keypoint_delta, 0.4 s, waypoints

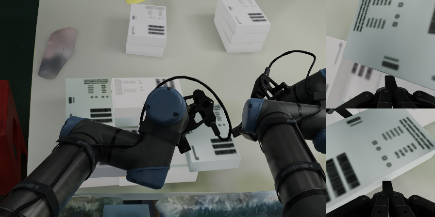R 284 835 805, -55 81 19, 33 1 95, 0. L 130 831 780, 21 82 54, 45 41 -80, 1. Camera 924, 8 69 72, 99 -11 0

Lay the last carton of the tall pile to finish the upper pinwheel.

R471496496498498498498498498 L480496494498496506502500498
